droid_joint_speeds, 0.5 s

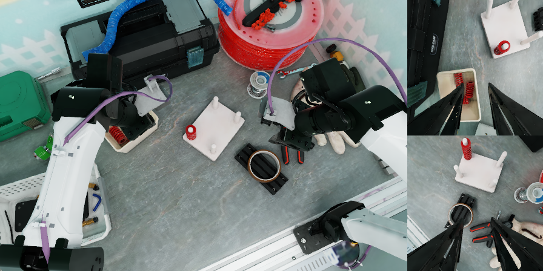R joints 3 74 62 -60 -19 -44, 269 -237 152, 27 32 -91, 77 -64 0, 47. L joints -27 129 126 -69 15 49, 432 41 137, 15 -37 -92, -97 -22 -7, 41. Camera 142 11 753, 29 -13 -95, -39 -92 0

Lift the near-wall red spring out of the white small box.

[0.00, 0.00, 0.00, 0.00, 0.00, 0.00, 0.48, 0.21, 0.18, 0.22, -0.18, -0.06, 0.34, 0.57]
